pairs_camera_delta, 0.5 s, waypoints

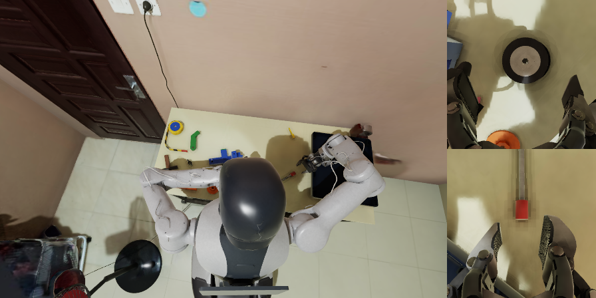R 441 114 1179, -59 56 58, -48 -82 31, 44. L 96 150 1155, 44 7 90, 52 80 -31, 95. Camera 1227, -1 -34 -94

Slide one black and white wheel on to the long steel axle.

R: position x=-14 y=+20 z=+30 rotation rx=-0.3 ry=+0.0 rz=-0.4 grip=+1 | L: position x=+9 y=+11 z=+36 rotation rx=-0.4 ry=-0.2 rz=+0.2 grip=-1
